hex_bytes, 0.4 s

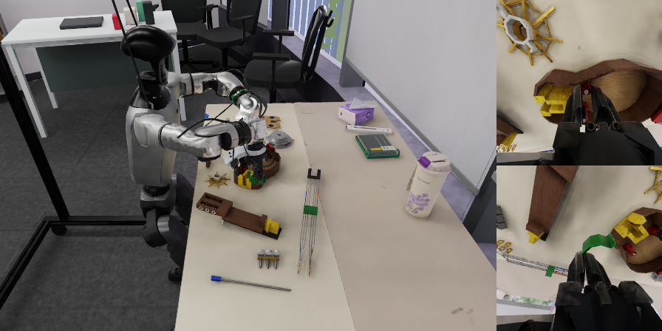R 31 658 839, 12 99 -6, -21 8 97, 4. L -11 730 1007, 0 100 -1, 41 1 91, 14. Camera 768, 0 59 81, 100 0 0

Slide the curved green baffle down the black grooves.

800800800800800800FFF8038028038017F3803A78
